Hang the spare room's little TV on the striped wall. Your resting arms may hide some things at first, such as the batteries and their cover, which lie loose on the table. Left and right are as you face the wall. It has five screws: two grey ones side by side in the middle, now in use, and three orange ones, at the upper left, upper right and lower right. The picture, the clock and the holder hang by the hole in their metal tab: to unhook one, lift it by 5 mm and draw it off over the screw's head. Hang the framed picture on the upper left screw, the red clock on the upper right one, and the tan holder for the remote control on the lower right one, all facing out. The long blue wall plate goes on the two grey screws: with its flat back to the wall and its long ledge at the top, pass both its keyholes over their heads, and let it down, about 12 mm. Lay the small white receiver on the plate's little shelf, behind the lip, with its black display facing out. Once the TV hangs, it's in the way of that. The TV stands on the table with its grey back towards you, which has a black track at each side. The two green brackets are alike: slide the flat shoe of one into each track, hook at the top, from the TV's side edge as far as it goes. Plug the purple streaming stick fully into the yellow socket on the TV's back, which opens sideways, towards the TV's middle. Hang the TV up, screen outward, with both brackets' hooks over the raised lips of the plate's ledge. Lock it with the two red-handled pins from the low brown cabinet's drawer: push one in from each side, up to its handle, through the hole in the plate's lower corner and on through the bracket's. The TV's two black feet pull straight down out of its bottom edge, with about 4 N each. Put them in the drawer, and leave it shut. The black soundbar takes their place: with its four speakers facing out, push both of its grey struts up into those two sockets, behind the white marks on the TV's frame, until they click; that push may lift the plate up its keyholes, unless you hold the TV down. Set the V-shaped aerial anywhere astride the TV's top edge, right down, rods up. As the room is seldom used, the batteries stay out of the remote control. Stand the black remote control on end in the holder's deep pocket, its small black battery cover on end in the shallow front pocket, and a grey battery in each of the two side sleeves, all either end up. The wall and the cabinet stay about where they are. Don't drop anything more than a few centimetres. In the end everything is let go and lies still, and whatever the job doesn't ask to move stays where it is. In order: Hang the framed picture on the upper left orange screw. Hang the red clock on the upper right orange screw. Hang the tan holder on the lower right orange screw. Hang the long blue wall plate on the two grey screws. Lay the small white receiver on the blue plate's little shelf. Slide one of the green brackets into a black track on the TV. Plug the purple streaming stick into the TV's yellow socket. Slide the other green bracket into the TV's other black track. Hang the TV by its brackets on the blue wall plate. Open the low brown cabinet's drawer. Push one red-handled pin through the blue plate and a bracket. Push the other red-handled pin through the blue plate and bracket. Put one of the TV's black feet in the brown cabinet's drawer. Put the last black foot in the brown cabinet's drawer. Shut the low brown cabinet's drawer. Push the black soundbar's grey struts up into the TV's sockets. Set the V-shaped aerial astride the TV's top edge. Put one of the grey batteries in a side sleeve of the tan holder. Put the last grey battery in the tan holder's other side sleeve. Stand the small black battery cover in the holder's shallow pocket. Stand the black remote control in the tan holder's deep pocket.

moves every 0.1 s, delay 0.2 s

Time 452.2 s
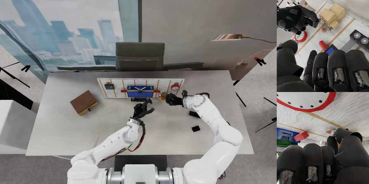C563 R556779384487556582598493520007e607708289 L522766359598501521479505598032e422745267

L502485498495510487500
L503482499494510487500
L508475506490508490500
L512468513488507493500
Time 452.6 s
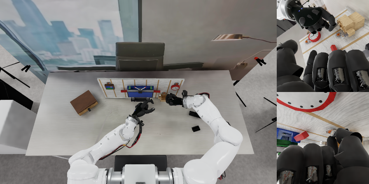C563 R556779384487556582598493520007e607708289 L523760357598481505498517599032e420744268

L515463518489502500500
L515465522490497507500
L514468517493497507500
L511474514496497507500
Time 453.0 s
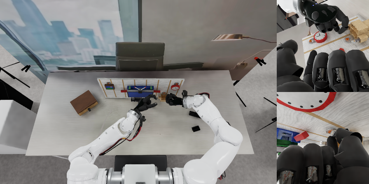C563 R556779384487556582598493520007e607708289 L528749363598481506502537593032e422742273

L518479515496494509500
L526477516497492510500
L522480509499496506500
L526488502503496503500
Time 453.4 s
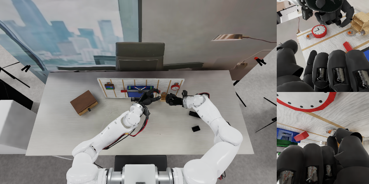C563 R556779384487556582598493520007e607708289 L534742370599495516488543589032e428741280

L532497500505493503500
L535499495504495502500
L532503492506497500500
L528506491507497499500
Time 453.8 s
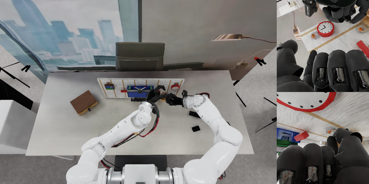C563 R556779384487556582598493520007e607708289 L545739371597498523479537590032e439741283

L526509489505498499500
L521507491505498498500
L512504495503499499500
L510506495502499499500
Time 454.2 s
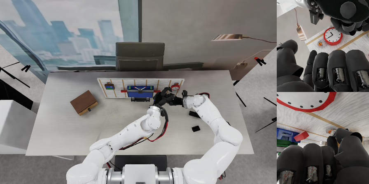C563 R556779384487556582598493520007e607708289 L554740369596495527476529593032e448742282

L509504495503499499500
L511505493502500499500
L508503495502499499500
L508503496502499499500
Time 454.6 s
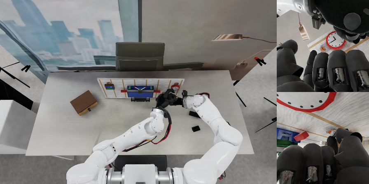C563 R556779384487556582598493520007e607708289 L558741367595492528474525593032e452743280

L508504496502500499500
L508504496503500499500
L506503496
L504502497
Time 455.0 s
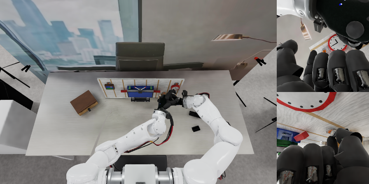C563 R556779384487556582598493520007e607708289 L560742366595489529474522594032e455743280

L502500499
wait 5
L499502489503502500500
L498504478506504500500
L497509471506505501500
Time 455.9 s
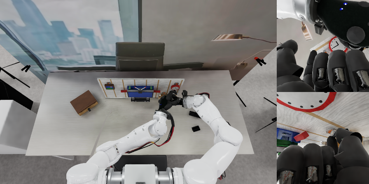C563 R556779384487556582598493520006e607708289 L561742364595488528475519595032e454744278

L497509469507505501500
L497511469508506501500
L498515470508507501500e488508483
L499521474509507502500e493508483
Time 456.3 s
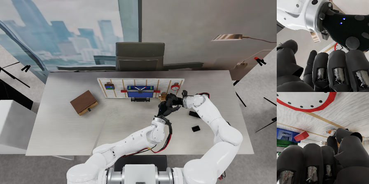C563 R556779384487556582598493520006e607708289 L561744353597486520481510598032e450745276

L499527479509507501500
L498520490505504501500
L500520494504503502500
L501517495506504501500e508503492
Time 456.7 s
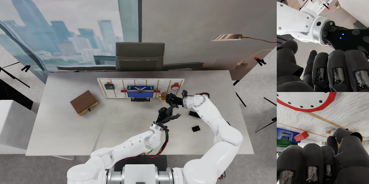C563 R556779384487556582598493520006e607708289 L561752343599485508492496600032e448748271

L502520495506504501500e510503490
L499515500502502500500
L500512501502501501500
L501509501503501500500
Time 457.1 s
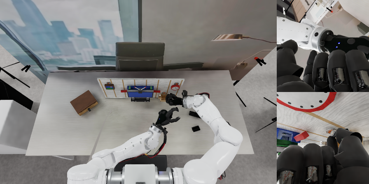C563 R556779384487556582598493520006e607708289 L562758340599486501498488599032e450748269

L502509499502502500500e508501495
L502508499502502501500e508502494
L499508502501500500500
L499508502502501500500
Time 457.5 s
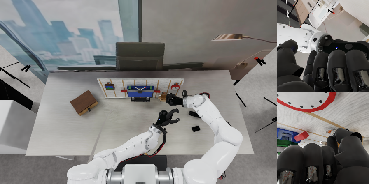C563 R556779384487556582598493520006e607708289 L563761339599486497501483599032e452748269

L500507501
L501503501
hold
hold
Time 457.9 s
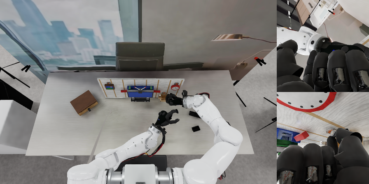C563 R556779384487556582598493520006e607708289 L563764339599486496501482598032e454748269

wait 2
R499500499502498499497
R499500498505497498497
R499502498503498498497
R500504497
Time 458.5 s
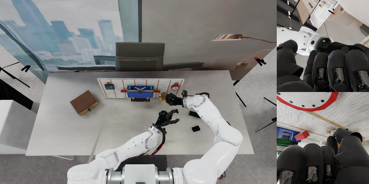C563 R555779384486553584597491522006e607708288 L563764340599486496501482598032e454748269

R500503498
R500503498
R500503499
R500502499
hold
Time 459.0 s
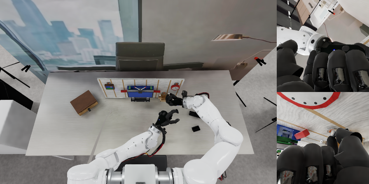C563 R555779384486553584597490522006e607708288 L563764340599486496501482598032e454748269

hold
R500501499
R500501498
R500501498
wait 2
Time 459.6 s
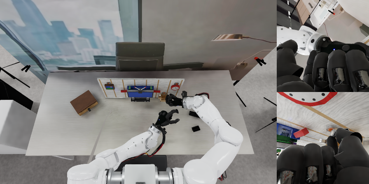C563 R555780383486553584597490523006e607708288 L563764340599486496501482598032e454748269

hold
R500500501
R500499501
R500500501
hold
R500501501
hold
R500502500
R500504500
R500504500
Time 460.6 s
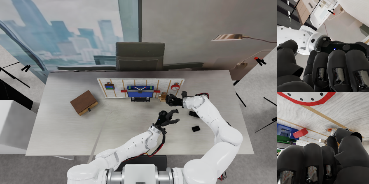C563 R555780384486553584597490522006e607708288 L563764340599486496501482598032e454748269

R500504500
R500503499
R500502499
hold
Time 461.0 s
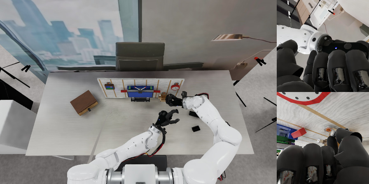C563 R556781384486553584597490522006e606709289 L563764340599486496501482598032e454748269

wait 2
R499502500
R499503500
R500503499
hold
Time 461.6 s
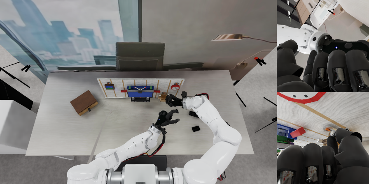C563 R555782384486553584597490522006e606709289 L563764340599486496501482598032e454748269

hold
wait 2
R500500500500500500514
R500500501500500500512
R500500501500500500506
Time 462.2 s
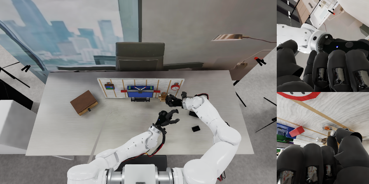C563 R555782384486553584597490522007e606710289 L563764340599486496501482598032e454748269

hold
hold
hold
hold
